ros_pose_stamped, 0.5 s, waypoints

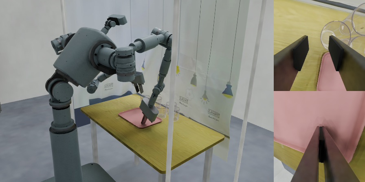R 358 -63 20, 0 43 -90, 0 -90 -43, 0. L 539 226 132, 30 -1 -95, 18 -98 7, 39. Camera -658 -1383 865, 55 76 -34, 81 -59 0
right_pose: {position: {x: 0.3576, y: -0.0625, z: 0.0198}, orientation: {x: -0.975, y: -0.002, z: 0.001, w: 0.223}}
right_gripper: {position: 0.0000}
left_pose: {position: {x: 0.5386, y: 0.2257, z: 0.1317}, orientation: {x: 0.983, y: 0.097, z: 0.152, w: 0.022}}
left_gripper: {position: 0.0386}

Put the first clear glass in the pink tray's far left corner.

right_pose: {position: {x: 0.3576, y: -0.0627, z: 0.0194}, orientation: {x: -0.975, y: -0.002, z: 0.001, w: 0.223}}
left_pose: {position: {x: 0.5554, y: 0.2166, z: 0.0822}, orientation: {x: 0.984, y: 0.097, z: 0.147, w: 0.020}}
left_gripper: {position: 0.0297}
